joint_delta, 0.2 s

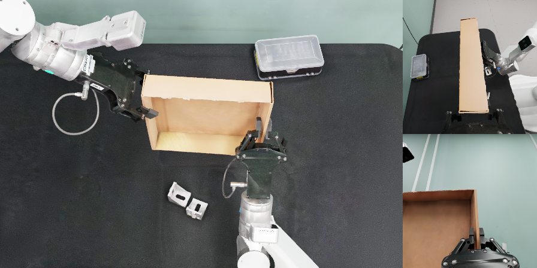R joints 17 16 -46 -80 -20 -42 -62, 486 -115 313, 67 -4 74, -5 -100 -1, 9. L joints -105 37 96 -64 -54 19 -77, 511 75 365, -4 -72 -69, -100 7 -1, 42. Camera 99 -6 1088, 43 0 -90, -1 -100 0

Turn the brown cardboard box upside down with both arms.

R500500500500500500500495 L500500500500500500500494
